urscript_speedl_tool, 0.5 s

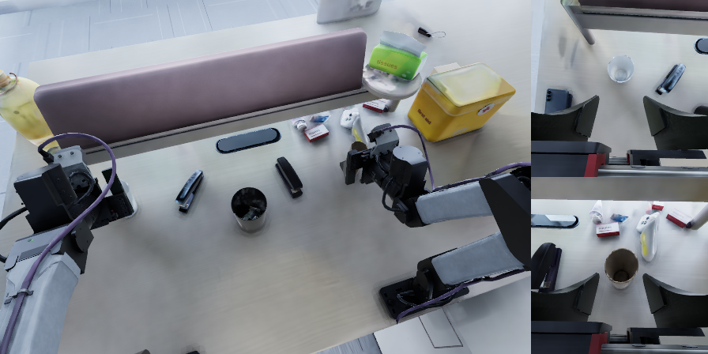R 255 680 474, -30 33 89, 95 0 32, 85. L -355 582 286, -28 62 73, 94 0 35, 86. Camera 747, 0 85 52, 100 0 0

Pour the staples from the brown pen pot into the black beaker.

speedl(in_tool([0.085, -0.003, -0.091, 0.00, -0.32, 0.00]), a=5) # right
rq_move(1) # right
speedl(in_tool([0.000, 0.000, 0.000, 0.00, 0.00, 0.00]), a=5) # left
rq_move(1) # left
